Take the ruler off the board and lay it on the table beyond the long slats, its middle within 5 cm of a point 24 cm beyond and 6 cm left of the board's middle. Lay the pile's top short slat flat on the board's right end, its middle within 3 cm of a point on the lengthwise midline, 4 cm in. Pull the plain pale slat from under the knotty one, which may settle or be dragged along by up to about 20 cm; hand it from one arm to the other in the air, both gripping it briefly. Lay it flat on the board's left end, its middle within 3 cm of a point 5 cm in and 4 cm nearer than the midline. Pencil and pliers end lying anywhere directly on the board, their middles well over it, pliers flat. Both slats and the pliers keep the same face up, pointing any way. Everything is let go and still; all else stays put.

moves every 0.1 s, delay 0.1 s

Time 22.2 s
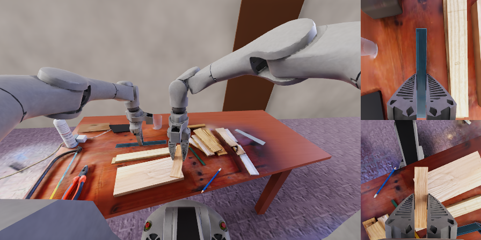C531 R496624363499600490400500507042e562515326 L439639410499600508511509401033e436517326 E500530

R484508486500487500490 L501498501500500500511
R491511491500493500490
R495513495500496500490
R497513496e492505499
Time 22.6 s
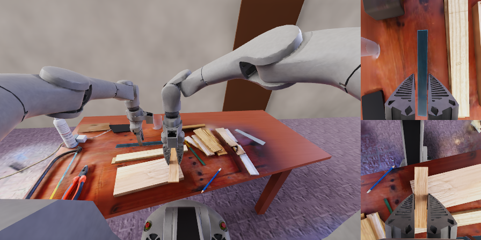C531 R492627360501600491400500496042e557517326 L439638411499600509511509401043e437517327 E500530

R498511496e493503499
R498508497
R498505498499498500490
R500507497
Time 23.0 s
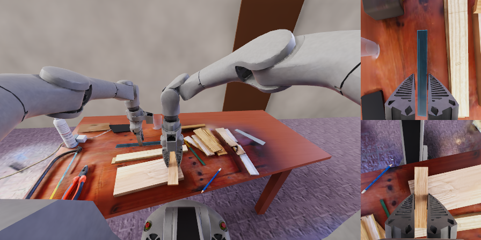C531 R491631360500600491400500495042e556519326 L439639411499600509511509401043e437517327 E500530

R501508497
R502508497
R502506498
R501504498500499500514 Le505496500
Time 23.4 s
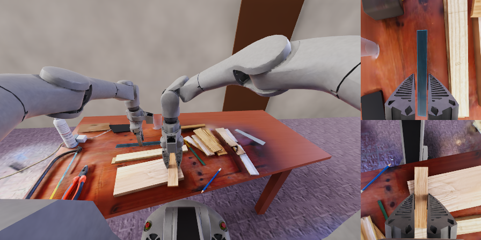C531 R491633359500600490400500494042e555521326 L439639411499600509511509401043e437517327 E500530

R501502498500499500514 Le505496500
R501502499500500499511 L502496505
R502501501
R502501500 L498501499
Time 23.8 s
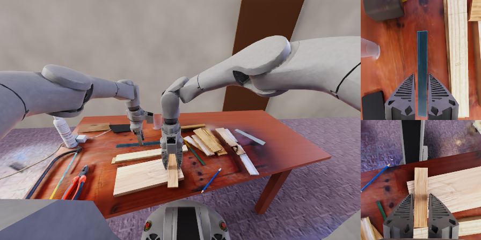C531 R491634359500600490400500494054e555521326 L440638411499600509511509401043e438516327 E500530

R501501499
hold
hold
hold
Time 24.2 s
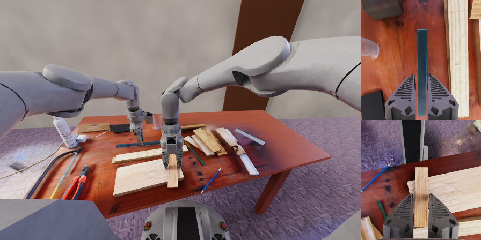C531 R491634359501600490400500494054e555521326 L439639411499600508511508401043e438516327 E500530

hold
hold
R500494500 L500495500
R501488500 L500490500
R509480501 L498481497500501500500
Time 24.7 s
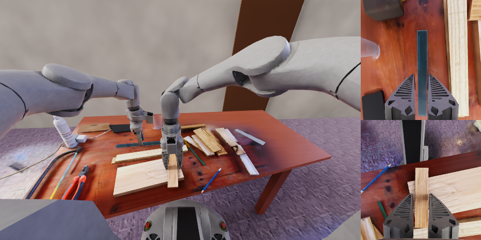C531 R492633359501599490400501494054e556520326 L440638411499600509511509401043e438515326 E500530

R517475502 L495473495500502500500
R526480504502500501508 L489472489500505500535
R532488505502500501508 L484476484500509500535
R535494506502500501505 L480484480499512500519
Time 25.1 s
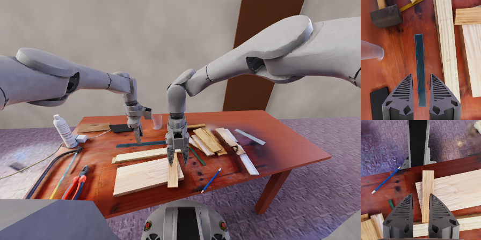C531 R500627358501600490400501493058e563513326 L438629408500600508504508400067e431508324 E500530

R534496505 L479490478499514500500
R534497504 L478496475499515500500
R534497504502501501500 L479497475500515500500
R535497503 L479498475500515500500
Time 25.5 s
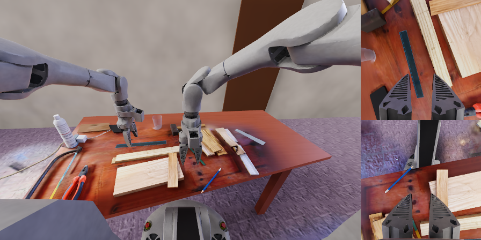C531 R514627360501600492400500494061e574507325 L430626399501600507484507402077e419501318 E500530

R534496504 L480497475499515500500e479489483
R534496504 L480498476499515500500e481490484
R534497502501500500500e529498491 L481496478500516500500
R533497502e530500490 L481497476500516500500
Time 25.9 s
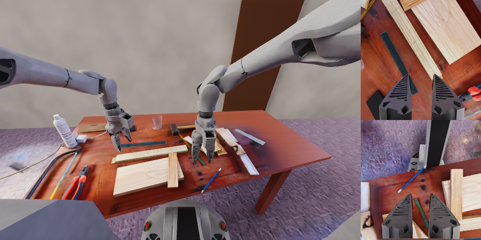C531 R529626361501600493400501495061e584504322 L422626388502600505463505407077e410498312 E500530

R533497502501500501500 L480498475500515500500
R534497502 L481498476500515499500
R534497501501500501500 L481498476500515499500
R533497501 L480499475499515500500
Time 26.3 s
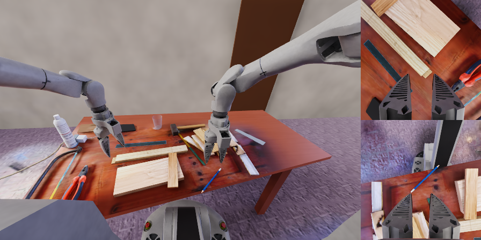C531 R543626362501600495400501495061e595504318 L414626379503600504443505418077e402497305 E500530

R533497501502500501500 L480499475499515500500e488496484
R534498502 L481499475500515500500
R533497502 L481497477500515501500
R533497502 L482498476500515500500
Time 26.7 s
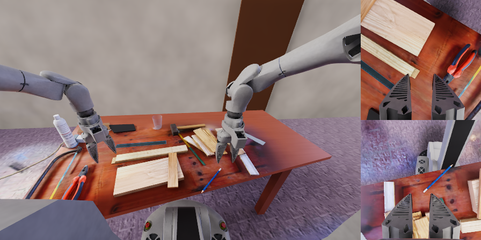C531 R557627362501600497400501495061e603504313 L405626369502600502427503432077e396496298 E500530

R533497502501500501500 L481499475500515500500
R534498502e522506484 L481499474500515500500
R534498501501501501500e521508484 L482499475500515500500
R533498501 L482499475499515500500
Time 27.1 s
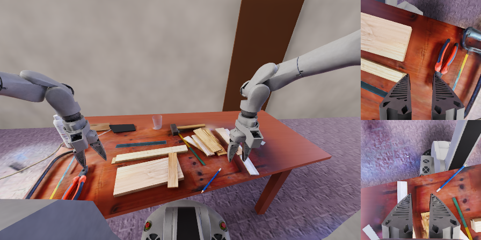C531 R571626363501600498400501495061e610506308 L397626359502600502414502450077e391497291 E500530

R532499500501500501500 L482499474499515500500
R532501501 L481500475500515501500
R529502500 L483501478500513500500
R520502499501500501500 L491501485500509499500e496498490
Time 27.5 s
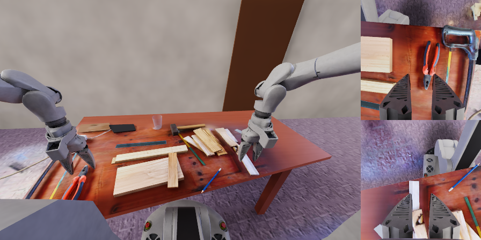C531 R584627364501600500400501496061e616508303 L389626349500600500405501470077e387498284 E500530

R512508498 L492504488500506500500e499496494
R508511498 L491502495501506501500
R507512499 L494503495501506501500
R505510500 L495505493500504500500
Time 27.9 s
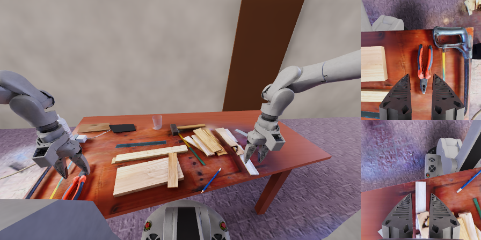C531 R590630364500600500400501496061e618511301 L386628344500600500402500479077e386498281 E500530

R503507500 L497505495500503500500e501496499
R501504500 L497503496e503493501
R499504501 L497499505
R498505502 L498501506
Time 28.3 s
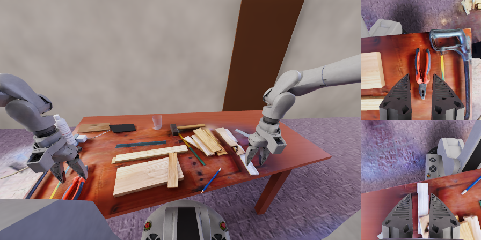C531 R592633363500600500400500496061e619512301 L385630341501600499402501483077e386497281 E500530

R498505502 L497505502
R498505502 L497507501501501500500
R498504502 L498506501
R498501502 L499503501e502497503
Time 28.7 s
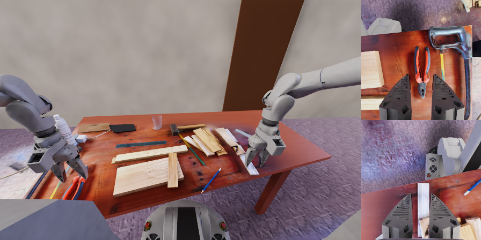C531 R592635363500600500400500496061e618514301 L384631342501600500401501484077e386497281 E500530

R498499502 L499501502e503496503
R497499502 L498498506
R497499502 L499499504
R497499502 L499499503
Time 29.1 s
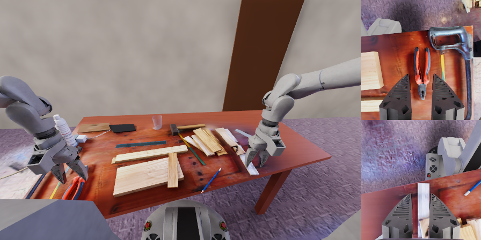C531 R592636364500600500400500496061e618514301 L385632341501600500401501484077e386497281 E500530

R499499501
hold
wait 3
R498501500 L498503499
R496503499 L497506497
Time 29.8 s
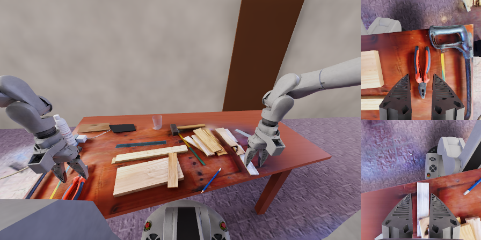C531 R592636364500600500400500496061e618514301 L384632342500600500401501484077e386497281 E500530

R495505499 L499509497
R496506499 L501510498
R498504499 L501507499
R499503499 L501505499
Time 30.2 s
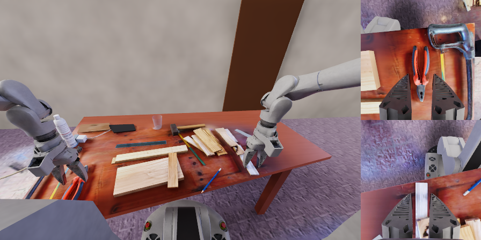C531 R591637364500600501400500495061e618514302 L383635341500600500401500484077e386498281 E500530

R499503499 L501506500
R499504499 L501506500
R500504499 L501506500
R500504500 L501506500
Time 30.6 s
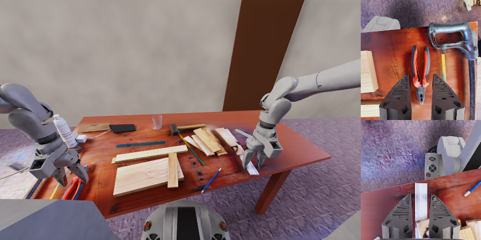C531 R590638364500600500400500496061e618515302 L383637341500600500401500484077e386499282 E500530

R500503500 L501505500
R500502500 L501503500
R500501500500500500496
hold
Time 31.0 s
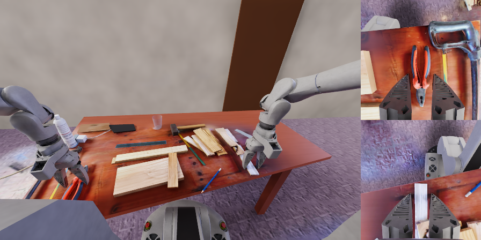C531 R590639364500600500400500496060e618515302 L383639341500600500401500484077e386499283 E500530

R500500500500500499484 L501500501500500500460
R500500500500500499487 L501500501500500500460
R500500500500500500477 L501500501499500500478
R500500499500500500483 L501500501500500500483
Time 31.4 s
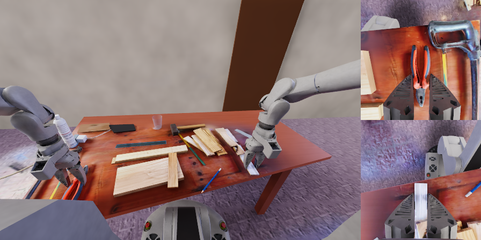C531 R590639364500600500400500495041e618515302 L383639341500600500401500484054e386499283 E500530

R500500499500500500487 L501500500500500500483
R500500500500500500488 L501500500500499500483
R500500500500500500488
hold
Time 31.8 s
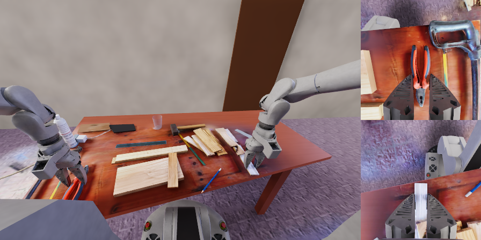C531 R590639364500600500400500495039e618515302 L384639342500600500401500484054e387499284 E500530

hold
hold
R500498499 L500494500
R500496499 L500488500
R500494496499500500490 L502476500
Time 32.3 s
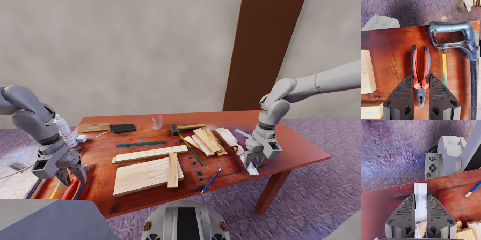C531 R590639364500600500400500495039e618515302 L383637342499600500401499483054e386498283 E500530

R501493494497500500490 L504468499
R502493491496500500490 L513467502
R502494490496500500490 L521471503
R502496486 L528482504
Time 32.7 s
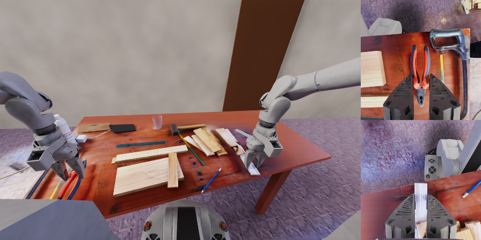C531 R590637361499600496400499496039e618514302 L388626341500600499402500482054e386494280 E500530

R502497484 L532490505501500500490
R502498483 L534496506501499500490
R501498485 L534498506501499500490
R501498484 L534500505500499501490e502502507
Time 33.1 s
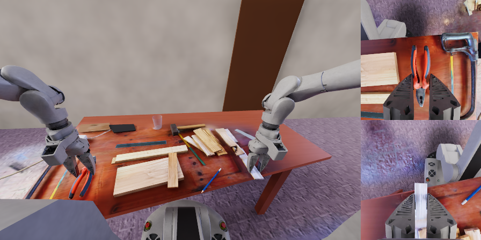C531 R590637355500600495400500495039e620513299 L400623343501600500402501481054e388492281 E500530

R501498484 L535500504e502503508
R501498484 L535504500499498499490
R502498485 L534504500
R502498485 L534501503
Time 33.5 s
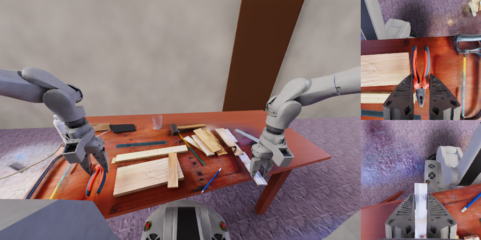C531 R590637348500600495400499495039e624513294 L414623345501600500402501479054e389491284 E500530

R502499485 L535501503500499501490
R502499485 L534501503
R502499485 L534501503500499501490e511498516
R502498485 L534501502e512499517
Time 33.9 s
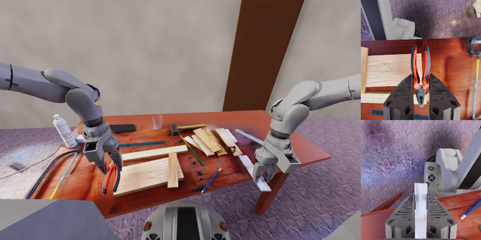C531 R590637341499600495400499495039e627513288 L428623347500600501403500477054e394488290 E500530

R503498485 L535503500499499500490
R502499485 L535503501
R502499485 L534502503499499500490
R502499488 L534502502
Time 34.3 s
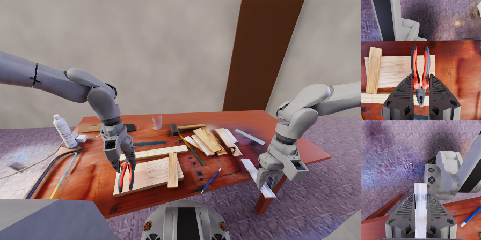C531 R591637334500600495400499495039e630515282 L442623348501600500403501476054e400487297 E500530

R501498492 L534502502500499501490
R501499497 L531506501
L525509501
R502500501 L519510500499499500490
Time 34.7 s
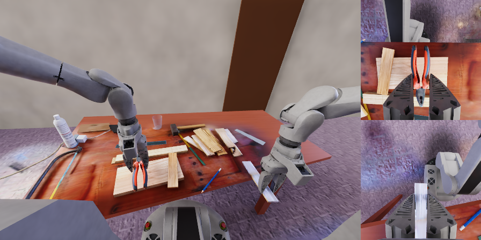C531 R591636331499600495400499495039e632516278 L455624350500600500403500474054e407486304 E500530

R502500501 L512512500
R502499501 L505513501
L503512501
L502509502
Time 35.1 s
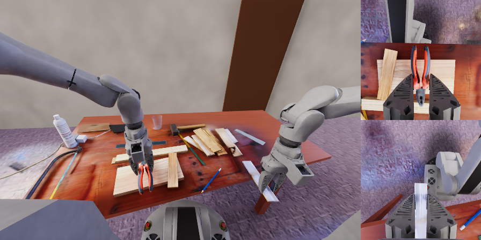C531 R591636331500600495400499495039e632516278 L459630349500600499404500473054e411488308 E500530

L502507502
L502505502
L501505502
L500506502
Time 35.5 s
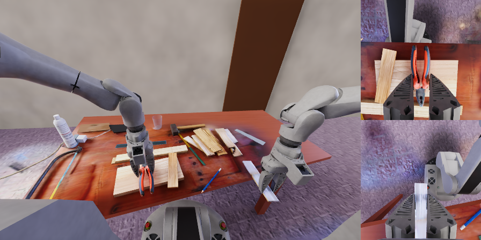C531 R591636331500600495400499495039e632516278 L459632349500600499404500473054e412489310 E500530

L500507502
L500504501
L500502501501500500514
L500500502501500500514
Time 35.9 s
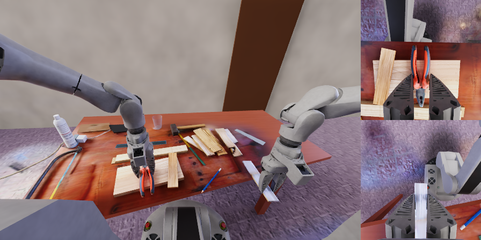C531 R591636331500600495400499495039e632516278 L459634349500600499404500473054e412490310 E500530

L501500501500500500512
hold
hold
hold
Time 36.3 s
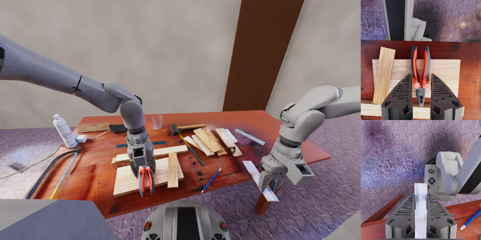C531 R591636331500600495400499495039e632515278 L459634350500600500404500473065e412490310 E500530

hold
R496497501 L500496500
R492493503500499500490 L500492499
R483486508500497500490 L500483500
R476481513501496500490 L501475500
R472482512501495500490 L505472503500499499500
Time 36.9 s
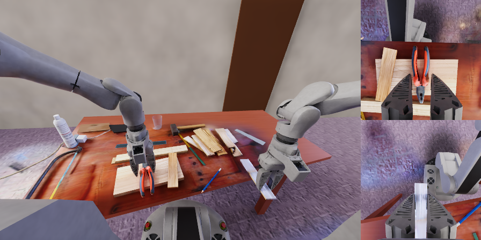C531 R587633332500600495400500493039e630513281 L459630350500600499404500473065e412488309 E500530

R470484509500494500490 L509472505499497499500
R468487507500493499490 L515479508498494499500
R467490505500492499490 L519485511497492500500
R465494502500492500490 L521494513497490500500
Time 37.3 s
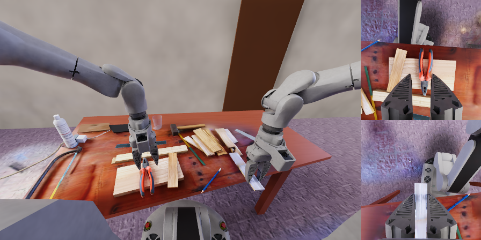C531 R575626337501600496401500485039e625507290 L465620351502600497406501467065e414485308 E500530

R464497500500492500490 L522500514496489499500
R463499498500491500490 L523502513496489499500
R463500497500490501490 L523503513496489499500e526503514
R463501496500490501490e483502520 L523503512496489499500e526503513
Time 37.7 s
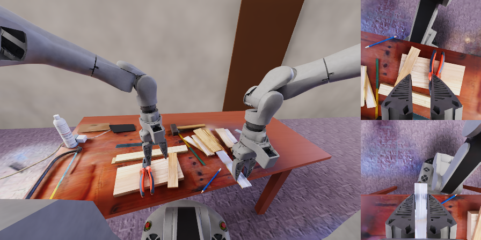C531 R560624338502600498404501472039e617503300 L476619357506599491413501451065e423486314 E500530

R462502496500491501490 L524502514497489499500
R464503495500491500490 L524503513497490498500
R464502496500491500490 L522504512497490498500
R463502496500491500490 L515503508498493499500
